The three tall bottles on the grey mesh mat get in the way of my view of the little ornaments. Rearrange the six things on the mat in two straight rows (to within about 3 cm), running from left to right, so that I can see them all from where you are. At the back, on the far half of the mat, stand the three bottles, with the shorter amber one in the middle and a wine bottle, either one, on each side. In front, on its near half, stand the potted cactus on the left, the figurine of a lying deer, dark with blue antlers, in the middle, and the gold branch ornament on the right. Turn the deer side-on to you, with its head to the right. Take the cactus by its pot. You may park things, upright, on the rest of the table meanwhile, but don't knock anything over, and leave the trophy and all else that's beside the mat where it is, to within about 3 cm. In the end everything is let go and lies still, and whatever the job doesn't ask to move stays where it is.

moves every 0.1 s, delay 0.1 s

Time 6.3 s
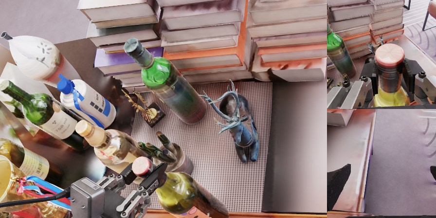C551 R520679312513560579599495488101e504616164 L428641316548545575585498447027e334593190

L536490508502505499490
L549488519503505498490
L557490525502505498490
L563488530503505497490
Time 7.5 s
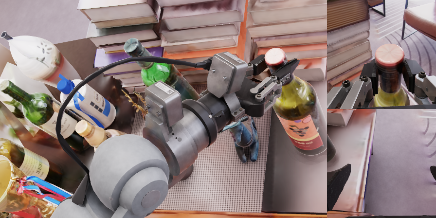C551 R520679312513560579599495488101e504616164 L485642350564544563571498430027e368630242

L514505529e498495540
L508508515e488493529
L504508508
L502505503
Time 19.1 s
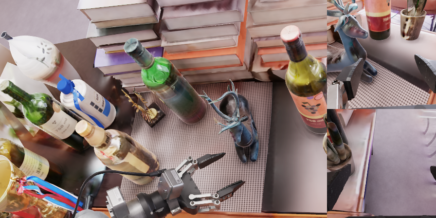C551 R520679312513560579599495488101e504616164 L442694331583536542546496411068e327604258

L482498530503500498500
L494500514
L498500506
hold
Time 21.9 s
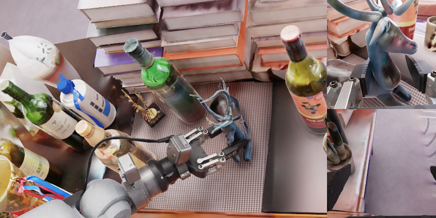C551 R520679312513560579599495488101e504616164 L447694347581533549552498415045e336612259

L490490477501477499490
L489490480501473498490
L490491483501471497490
L489492486501470497490e528520451
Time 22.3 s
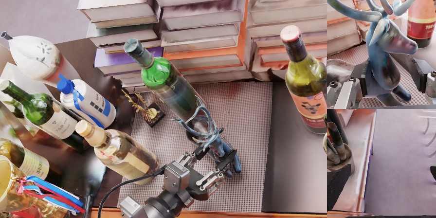C551 R520679312513560579599495488101e504616164 L439693341557533575580500440045e335614243

L486492488501470497490e536520452
L483492490501470498490
L482493490501474499490
L483493490501478499490
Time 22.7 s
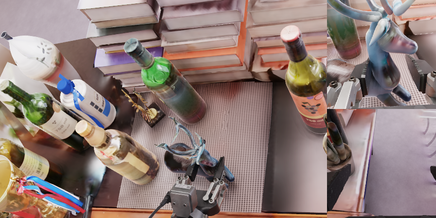C551 R520679312513560579599495488101e504616164 L431692336519533593598499480045e348621226

L484499493501484499490
L488504495501489499490
L493507498501494500490
L498510500
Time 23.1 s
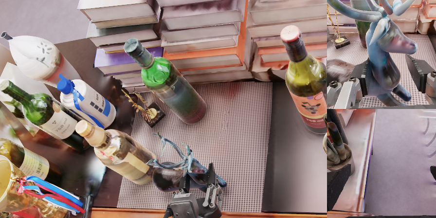C551 R520679312513560579599495488101e504616164 L424694333499533594600498502045e357624220

L501507502
L502504503e499503512
L503499502502500500517e496501511
L503495501502501500517
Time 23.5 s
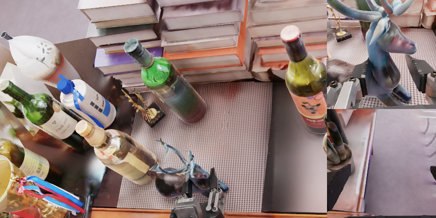C551 R520679312513560579599495488101e504616164 L424698333497533594600498503046e359625221

L502496500501501500515
L501499498500501500505
L501500498
L501500498
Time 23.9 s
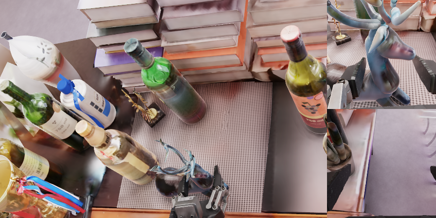C551 R520679312513560579599495488101e504616164 L424697333498532595600498503061e358625223

L500501498
L501501498
L500501498
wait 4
L501496491
L501493482
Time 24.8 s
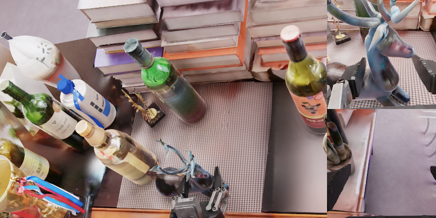C551 R520679312513560579599495488101e504616164 L424697332498532595600498502061e358625222

L501491471
L500489466
L487487473
L474485482
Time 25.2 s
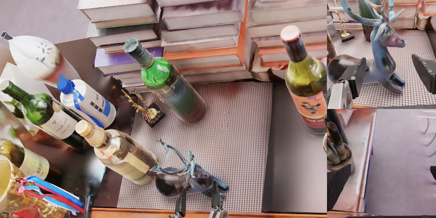C551 R520679312513560579599495488101e504616164 L423693321499532595600498502061e353621216

L453480494500501501509
L442476500499501500509
L438470508499502500506
L444466511499503500500
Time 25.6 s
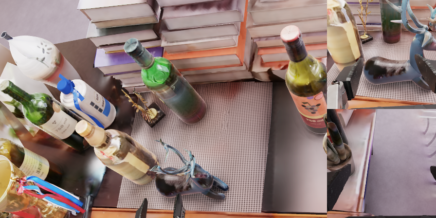C551 R520679312513560579599495488101e504616164 L407687319500533594600498501068e338612214

L460462515500503500500
L477462517499503500500e468465509
L498457524498505500500e478475511
L509452531498505500500
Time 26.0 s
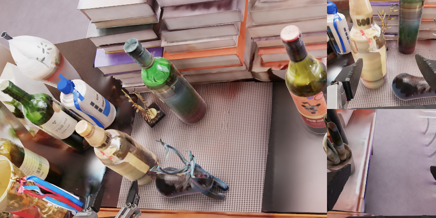C551 R520679312513560579599495488101e504616164 L390672325505537593600499495069e319595221

L523450541499505499500
L531452547499506499500
L533455554500505499500
L531460558501505500500
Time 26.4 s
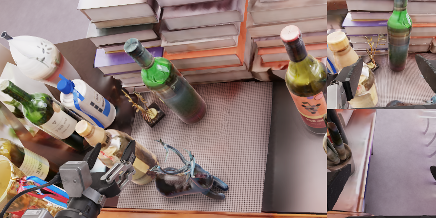C551 R520679312513560579599495488101e504616164 L399656340512542590599499487069e316593230

L527466558501504499500
L522470557500503499500e521528528
L513478544e518522521
L505483532
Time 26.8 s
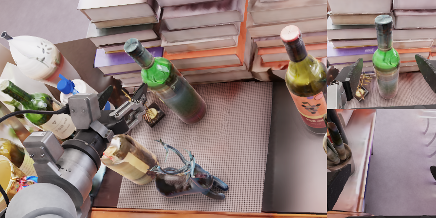C551 R520679312513560579599495488101e504616164 L411645361518544588598498481069e322602241

L501494515
L500498506
L499501502
hold
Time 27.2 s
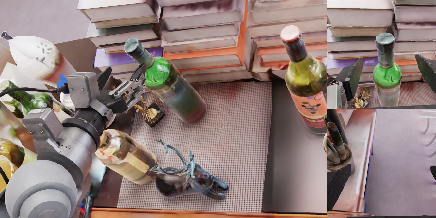C551 R520679312513560579599495488101e504616164 L412642366518543589598498482069e325605245

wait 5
L501503506
L501506512
L503510521
L504513527
L504513527
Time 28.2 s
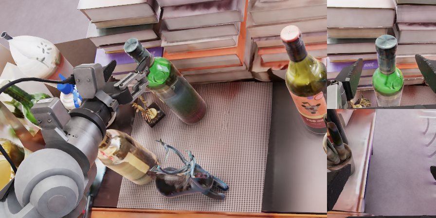C551 R520679312513560579599495488101e504616164 L413645373518543589598498482069e328608248

L503513525
L502509517
L500506510
L501503504500501501460
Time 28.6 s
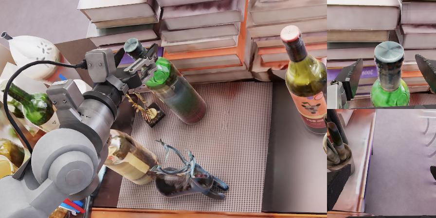C551 R520679312513560579599495488101e504616164 L414649381517543589598498482069e333611253

L501502502500501501460
L500501501500500500460
L500500500500500500460
L500500499500500500470
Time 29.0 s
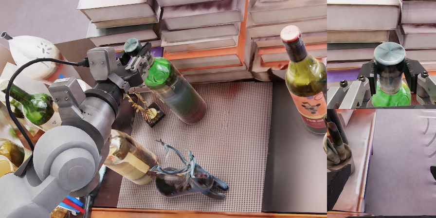C551 R520679312513560579599495488101e504616164 L415650382518543589598498481031e333611254

L500500499500500500470
L500493500500500500470
L500487499
L508480498
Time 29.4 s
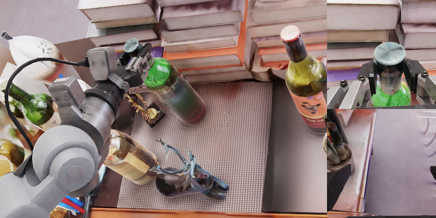C551 R520679312513560579599495488101e504616164 L415649382518544588598498481031e333611254

L514474498502501500490
L533474494502504499490
L545478490502506499490
L558484488502512498490
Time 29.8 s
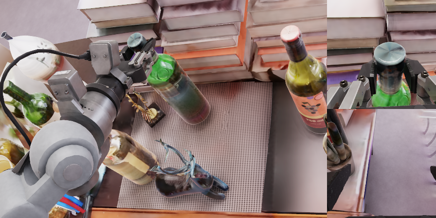C551 R520679312513560579599495488101e504616164 L422644379520545587598499478031e335612256

L562488489502517498490
L553494492502516499490
L543499496502512500490
L528507499501507500490
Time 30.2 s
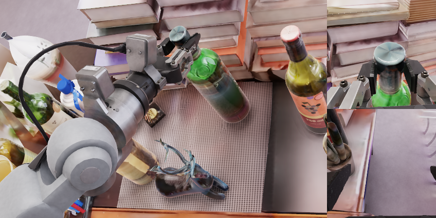C551 R520679312513560579599495488101e504616164 L445643373539544581591498458031e339614261

L519511499501503500490
L507511501
L503509502
L500505503
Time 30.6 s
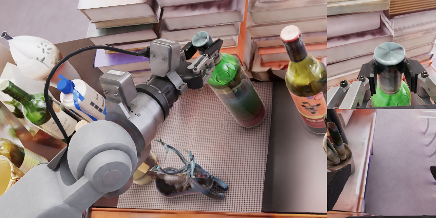C551 R520679312513560579599495488101e504616164 L451648371542544579589498454031e342615262

L501505502
L501501500501500499535
L500501498500501500535
L500501498500501500530
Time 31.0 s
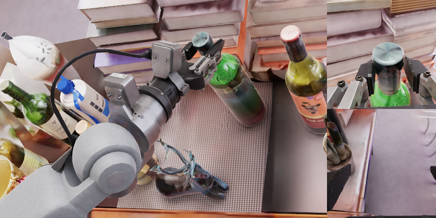C551 R520679312513560579599495488101e504616164 L451650373542543580589498454034e342616262

L499500499500500500511
hold
hold
hold
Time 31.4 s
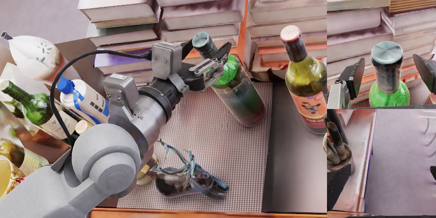C551 R520679312513560579599495488101e504616164 L452650372543543580589498454064e341615261

hold
L496496492
L492492485
L485488476
L479486470500499500500
L466491469499495500506
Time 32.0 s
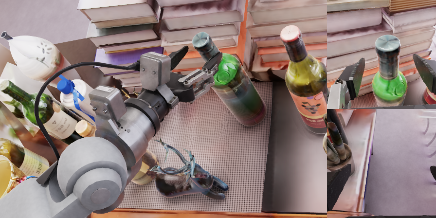C551 R520679312513560579599495488101e504616164 L448647367542543580589498454064e337613258

L455496470498493500506
L446501471497490500500
L442503472497488500500e475476462
L442504471497487501500e478475461
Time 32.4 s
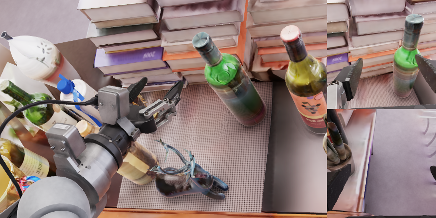C551 R520679312513560579599495488101e504616164 L426646354532546583594498466069e323603245

L440504471497485501500
L442504471497485500500
L442505471497486500500
L445507475498487501500
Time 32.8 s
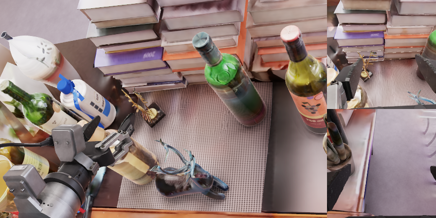C551 R520679312513560579599495488101e504616164 L401647343513549586599497487070e315592232

L448508479498489501500e488472479
L462508487499493501500
L474507494500496501500
L487504499
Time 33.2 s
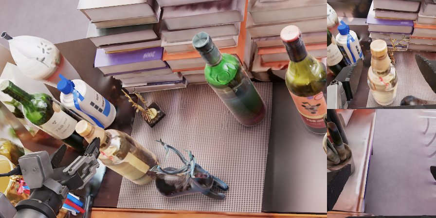C551 R520679312513560579599495488101e504616164 L383650337501550586600498501070e310581226

L494502500
hold
hold
hold
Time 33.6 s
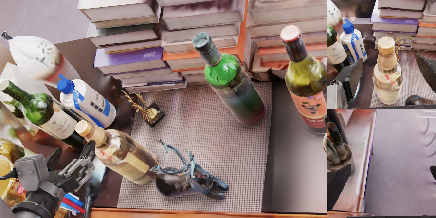C551 R520679312513560579599495488101e504616164 L380650337500550586600498502070e309580225

hold
L499504506
L499507512
L499512520
L499516526
L498516527
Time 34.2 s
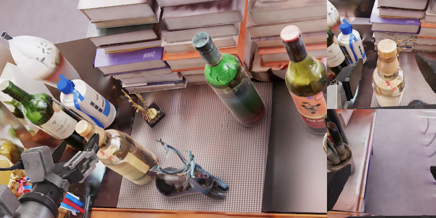C551 R520679312513560579599495488101e504616164 L380654343500551586600498501070e311584227

L499514525
L500510516
L500506510
L501504504499500500460
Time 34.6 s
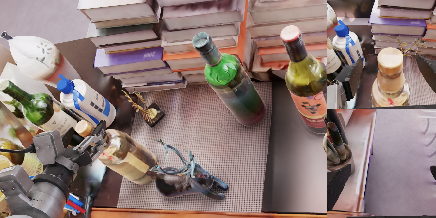C551 R520679312513560579599495488101e504616164 L380659351499550587600498501070e314590230

L501502502500500500460
L501501501500500500460
L501501500500500500460
L501500500500500500471
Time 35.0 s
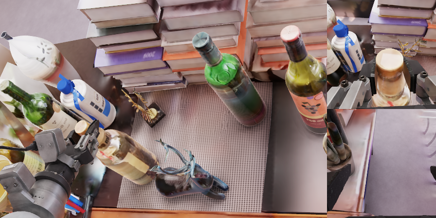C551 R520679312513560579599495488101e504616164 L380659352499550586600499501030e314591230

L501500500500500500471
L501493500500500499471
L500485500
L502470501501501500490
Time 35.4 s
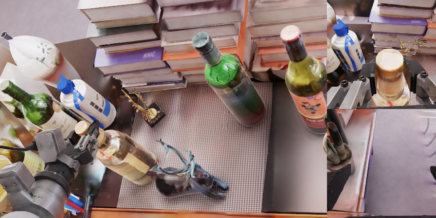C551 R520679312513560579599495488101e504616164 L380659352499551586600498502030e314591230

L504455503502503500490
L513455505503505500490
L519462506503506500490
L533473509502505499490
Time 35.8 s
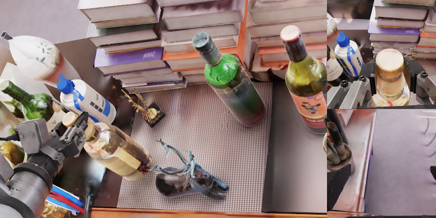C551 R520679312513560579599495488101e504616164 L382647351503552585600499497030e311586233

L544476515502505500490e519536512
L558482521503505499490
L563487525503505498490
L561496529502505498490
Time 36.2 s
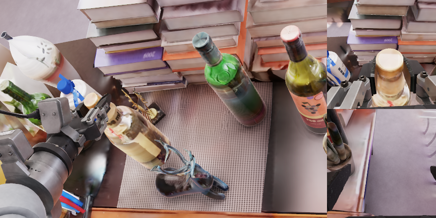C551 R520679312513560579599495488101e504616164 L398643354507553585600500491030e317596237

L556500531503504499490
L540505532503504499490
L528508531502504499490
L508512534501503501490
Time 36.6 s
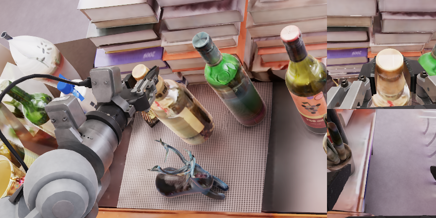C551 R520679312513560579599495488101e504616164 L422646365516552584599498483030e334613249

L500513536501504500490
L490515531502503501490
L486515525
L490514514
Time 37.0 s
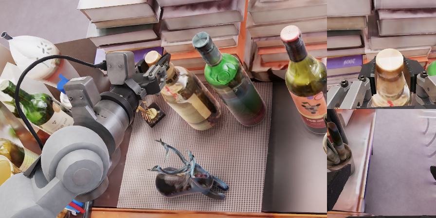C551 R520679312513560579599495488101e504616164 L423654376520552583597498478030e336613256

L496511507
L500506504
L501503503
L500501501501501499536
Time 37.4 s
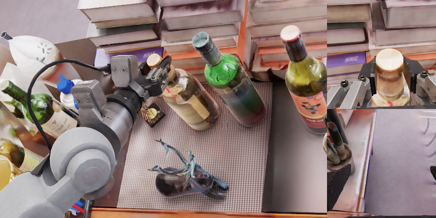C551 R520679312513560579599495488101e504616164 L421659379519551584598499478030e336613256

L500500498500501499536
L498500498499500500531
L499499500500499500512
L499498501
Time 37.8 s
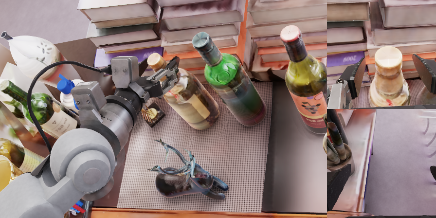C551 R520679312513560579599495488101e504616164 L421660378520551584597498477063e336613256

hold
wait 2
L498495493
L496492486
L493489478
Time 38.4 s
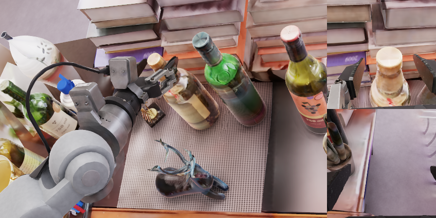C551 R520679312513560579599495488101e504616164 L421658377520550584598498478064e335612255

L491487473
L483496476501500500500
L476505481502499500500
L461521485503496501500
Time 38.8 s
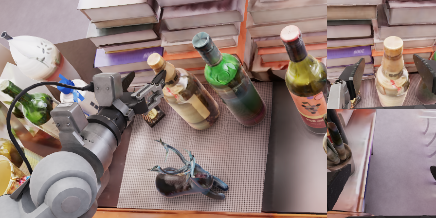C551 R520679312513560579599495488101e504616164 L415655368520549585598498479064e328608248

L454530487504495500500
L452544485504493501500
L455547485505492501500e506506472
L469556484506491500500e523522473
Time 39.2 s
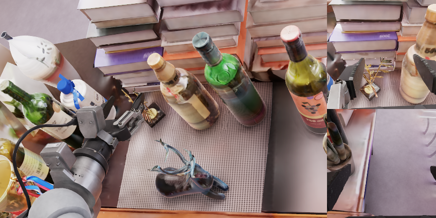C551 R520679312513560579599495488101e504616164 L398665364513541590599498486064e324604240

L475560487508489500500
L490556492507490500500
L498548499506491501500
L503532506505494500500
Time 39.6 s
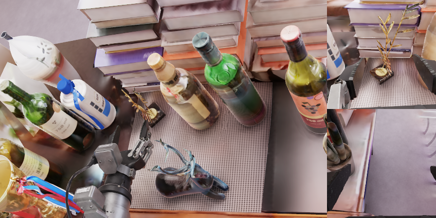C551 R520679312513560579599495488101e504616164 L391685361500529596600498500064e336615233

L502525507503496500500
L500512505
L501506501
hold
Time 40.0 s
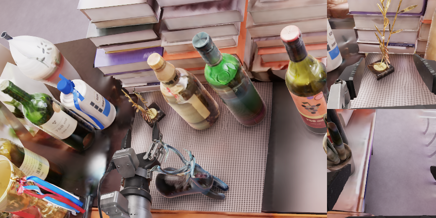C551 R520679312513560579599495488101e504616164 L392693364496524597600498505064e346621234

hold
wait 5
L500501506
L499502512
L498505521
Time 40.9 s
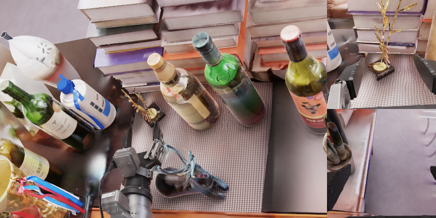C551 R520679312513560579599495488101e504616164 L392693364496524597600498505064e346622235

L496507528
L495507531
L495506530
L496505521e512505510
